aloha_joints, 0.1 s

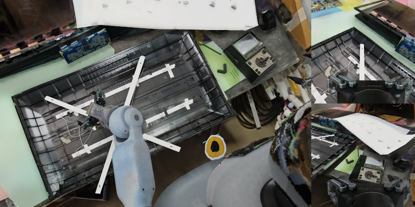R joints -99 65 69 96 14 -6 -54, 304 -453 165, 75 32 -58, 40 -91 2, 103. L joints 55 -77 -11 -90 -59 16 -60, 541 268 103, 62 33 -72, 62 -77 18, 103. Camera 68 232 1350, 28 -15 -95, -47 -88 0
[0.957, -1.347, -0.196, -1.576, -1.024, 0.278, -1.043, 1.00, -1.734, 1.139, 1.203, 1.668, 0.237, -0.100, -0.935, 1.00]

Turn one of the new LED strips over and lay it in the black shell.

[0.927, -1.351, -0.129, -1.571, -1.085, 0.301, -1.167, 1.00, -1.734, 1.139, 1.203, 1.668, 0.237, -0.100, -0.935, 1.00]
